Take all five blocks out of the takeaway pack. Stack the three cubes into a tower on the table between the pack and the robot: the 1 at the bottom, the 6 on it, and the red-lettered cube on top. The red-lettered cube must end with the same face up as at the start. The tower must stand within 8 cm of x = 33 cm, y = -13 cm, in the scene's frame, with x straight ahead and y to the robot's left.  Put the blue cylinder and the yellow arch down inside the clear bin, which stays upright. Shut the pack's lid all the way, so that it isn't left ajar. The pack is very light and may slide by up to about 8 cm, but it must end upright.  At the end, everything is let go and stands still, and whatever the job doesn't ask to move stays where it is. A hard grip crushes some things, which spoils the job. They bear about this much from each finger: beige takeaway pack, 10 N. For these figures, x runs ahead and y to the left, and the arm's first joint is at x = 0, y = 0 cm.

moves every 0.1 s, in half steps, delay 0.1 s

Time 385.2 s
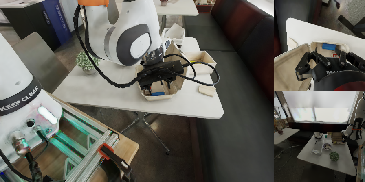C545 R520600352527596505405527489077e463442342

R516484502495496503500
R510486504486500514500
R503488505474504526500
R499488506467506533500
R497488508464508535500
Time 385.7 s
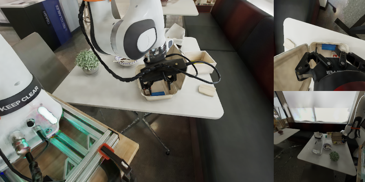C545 R519601352519598496403518486077e463441341

R505482507474508524500
R515476506486506512500
R520474503493504503500
R518476499
R518476499
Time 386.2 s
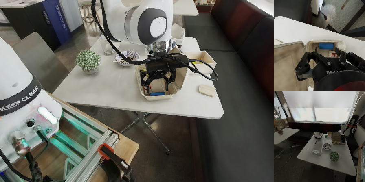C545 R517602353505598483401503487077e463440339

R520476499
R518476501
R512478502
R504484501
R498490502
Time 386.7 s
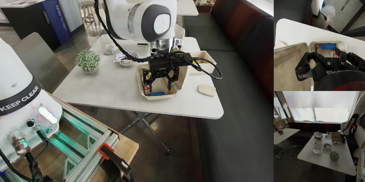C545 R519600353505598482401503489077e463439338

R496496499
R494500499
R494502497
R494502497
R494502497
